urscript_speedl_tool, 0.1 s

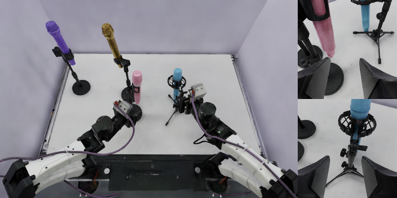R 163 741 449, -36 19 91, 93 -1 37, 55. L -68 753 396, 60 9 80, 80 1 -60, 51. Camera 960, 0 86 51, 100 0 0

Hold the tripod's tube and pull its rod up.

speedl(in_tool([-0.033, 0.006, -0.019, -0.15, 0.04, -0.03]), a=5) # right
rq_move(104) # right
speedl(in_tool([-0.006, -0.005, 0.001, 0.00, -0.02, 0.02]), a=5) # left
rq_move(117) # left
